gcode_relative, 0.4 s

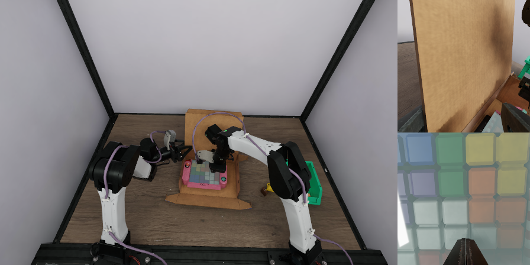R 345 -21 40, -1 20 -98, 100 -9 -3, 0. L 425 99 120, 48 -88 -4, -81 -46 35, 54. Camera -130 48 804, 68 0 -73, 2 -100 1

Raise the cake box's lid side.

T1 G91 G1 X0.8 Y-0.2 Z0.1
T2 G91 G1 X0.7 Y1.3 Z-2.8 A0.2 B0.8 C0.2 S53.8
